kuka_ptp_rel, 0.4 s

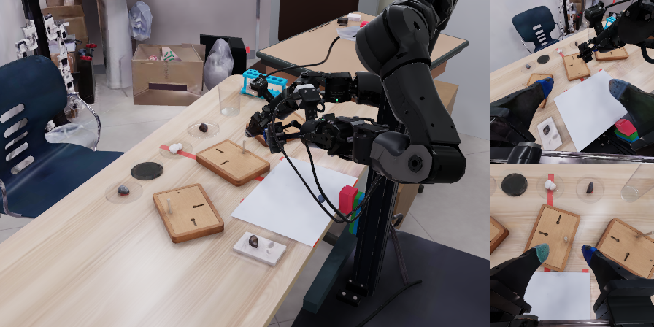R joints 11 1 -25 77 6 -25 -43, 362 -56 102, 66 1 -75, 2 -100 0, 56. L joints 44 -37 11 128 -12 -1 9, 207 87 212, 78 -47 -42, -55 -83 -8, 94. Camera -191 1009 794, 40 -73 -56, -87 -48 2

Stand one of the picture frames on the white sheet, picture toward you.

R: PTP_REL {A1 3.75, A2 -1.74, A3 0.19, A4 -10.50, A5 2.30, A6 1.47, A7 6.40}
R: GRIP(55.7)
